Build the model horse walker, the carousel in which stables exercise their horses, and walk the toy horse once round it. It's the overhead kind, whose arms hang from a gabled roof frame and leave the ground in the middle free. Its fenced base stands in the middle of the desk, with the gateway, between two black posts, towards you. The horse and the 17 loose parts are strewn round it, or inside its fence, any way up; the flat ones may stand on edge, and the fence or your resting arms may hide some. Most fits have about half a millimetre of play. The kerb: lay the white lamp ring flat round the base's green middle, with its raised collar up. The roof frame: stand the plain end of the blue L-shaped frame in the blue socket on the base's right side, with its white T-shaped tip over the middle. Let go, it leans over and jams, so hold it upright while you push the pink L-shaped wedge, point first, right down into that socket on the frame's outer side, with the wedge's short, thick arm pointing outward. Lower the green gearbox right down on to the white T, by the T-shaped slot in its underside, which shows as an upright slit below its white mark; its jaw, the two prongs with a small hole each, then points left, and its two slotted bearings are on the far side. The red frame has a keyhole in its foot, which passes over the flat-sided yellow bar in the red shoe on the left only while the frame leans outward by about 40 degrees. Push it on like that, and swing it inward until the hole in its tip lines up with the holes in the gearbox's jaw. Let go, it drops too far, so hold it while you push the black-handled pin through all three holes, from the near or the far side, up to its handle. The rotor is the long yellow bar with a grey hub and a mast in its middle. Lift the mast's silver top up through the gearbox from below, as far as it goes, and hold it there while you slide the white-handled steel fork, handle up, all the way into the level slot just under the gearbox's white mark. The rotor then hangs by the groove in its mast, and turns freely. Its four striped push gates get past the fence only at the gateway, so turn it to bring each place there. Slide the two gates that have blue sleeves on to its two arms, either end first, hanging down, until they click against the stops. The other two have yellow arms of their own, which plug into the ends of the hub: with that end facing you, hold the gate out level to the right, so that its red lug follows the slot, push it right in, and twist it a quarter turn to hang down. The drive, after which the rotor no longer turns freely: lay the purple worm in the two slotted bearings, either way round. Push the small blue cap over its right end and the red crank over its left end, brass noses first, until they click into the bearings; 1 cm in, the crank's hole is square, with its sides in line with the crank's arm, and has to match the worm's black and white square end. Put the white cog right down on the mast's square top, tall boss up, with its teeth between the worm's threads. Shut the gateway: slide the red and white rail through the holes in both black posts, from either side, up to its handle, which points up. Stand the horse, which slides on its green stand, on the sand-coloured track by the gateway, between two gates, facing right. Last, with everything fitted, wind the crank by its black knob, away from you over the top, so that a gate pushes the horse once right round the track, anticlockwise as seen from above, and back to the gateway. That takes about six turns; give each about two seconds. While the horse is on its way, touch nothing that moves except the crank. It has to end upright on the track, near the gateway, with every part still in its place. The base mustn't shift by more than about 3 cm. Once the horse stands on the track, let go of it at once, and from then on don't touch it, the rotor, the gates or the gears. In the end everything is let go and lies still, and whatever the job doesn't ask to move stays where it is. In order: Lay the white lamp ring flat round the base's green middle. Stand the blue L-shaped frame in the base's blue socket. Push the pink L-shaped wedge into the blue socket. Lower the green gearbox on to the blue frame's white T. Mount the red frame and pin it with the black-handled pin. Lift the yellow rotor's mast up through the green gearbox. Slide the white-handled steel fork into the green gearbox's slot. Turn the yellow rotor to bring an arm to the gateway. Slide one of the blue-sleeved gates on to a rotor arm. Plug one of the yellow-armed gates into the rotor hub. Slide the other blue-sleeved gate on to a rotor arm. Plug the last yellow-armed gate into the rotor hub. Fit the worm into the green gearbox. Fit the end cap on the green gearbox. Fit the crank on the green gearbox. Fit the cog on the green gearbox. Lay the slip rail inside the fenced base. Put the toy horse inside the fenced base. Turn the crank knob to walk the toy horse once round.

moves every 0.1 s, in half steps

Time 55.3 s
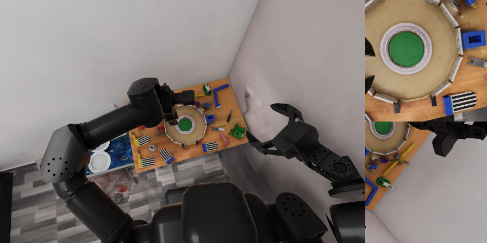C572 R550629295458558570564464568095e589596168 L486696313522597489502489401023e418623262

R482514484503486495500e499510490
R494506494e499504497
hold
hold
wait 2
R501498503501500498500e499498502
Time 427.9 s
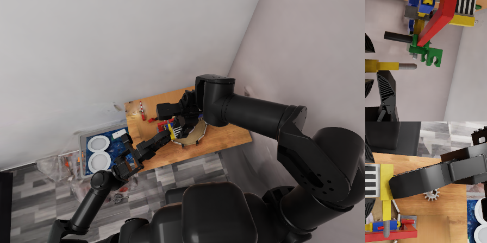C572 R489681297470593477471514595041e564584260 L483683297582490556482402509032e393684188

L517498504e497500515
L504500500
hold
hold
hold
L500502500499500502468
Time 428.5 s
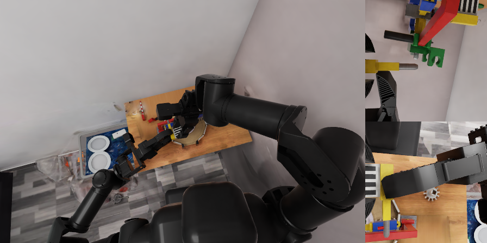C572 R489681297470593477471514595041e564584260 L485683297583490555482402509032e393684190

L500500500500500500468
L500500500500500500477
L500500500500500500485
L500500500500500500485
L500500500500500500485
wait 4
R500500500501500498514
R500500500501500498512
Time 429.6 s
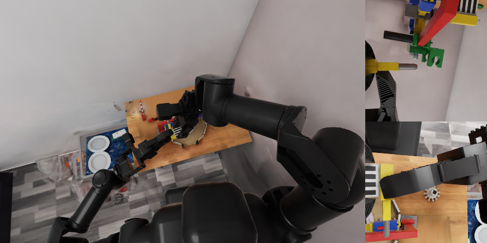C572 R489681297470593477471514595042e563584260 L485683297583490555482402509016e393684190

R500500500500500500510
hold
hold
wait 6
R507478507e506496494
R520438517e517486480
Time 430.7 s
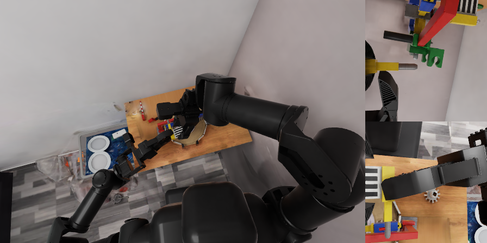C572 R490678297471593476470515594052e564584259 L485683297583490555482402509016e393684190

R524426522e521484475
R511458516e511490486
R504490505
hold
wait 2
R512508508501504498500e500498496
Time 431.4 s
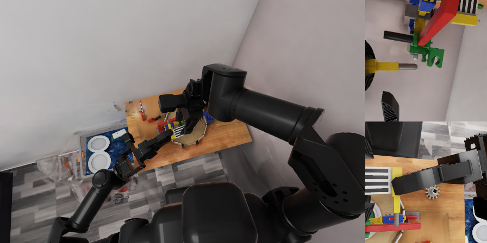C572 R493671300470593477471514595052e567582256 L485683297583490555482402509016e393684190

R544532521505512496500e507494490
R584560535510524492500e513488480
R623574541513536491500e518484471
R644574538513542491500e524484466
R652568527512546493500e526484464
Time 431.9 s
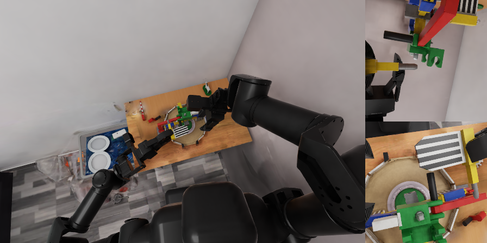C572 R519687309472596495499504600052e570579251 L485683297583490555482402509016e393684190

R639556513512544496500e523486465
R613540502508538498500e520488470
R570522495504524500500e513492480
R528508497503510499500e504496491
R504500500
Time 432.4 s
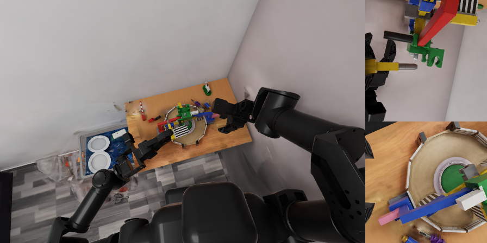C572 R539694310473596507521499598052e574577246 L485683297583490555482402509016e393684190

hold
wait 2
R499518502e490504512
R499552502e473514535
R503564495e470516543
R505538492e484510525
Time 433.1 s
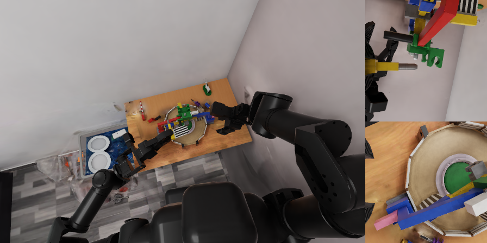C572 R538702311473596508521498598052e570579250 L485683297583490555482402509016e393684190

R502510497
hold
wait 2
L499500502e497494501
L492502505498496506490e491482499
L486506510497490512490e482462495
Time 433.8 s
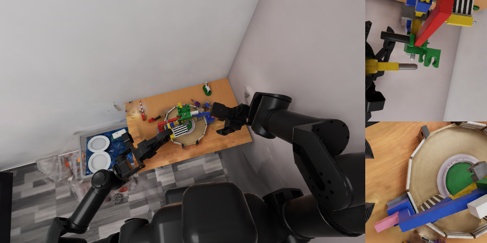C572 R539703310473596508521498598052e569579251 L483683299581493558485402509016e392681190

L488504511496488514490e476444496
L495504508496488517490e473432504
L504502505497490519490e472424513
L520500499497492519490e474422526
L536496492498496518490e478424541
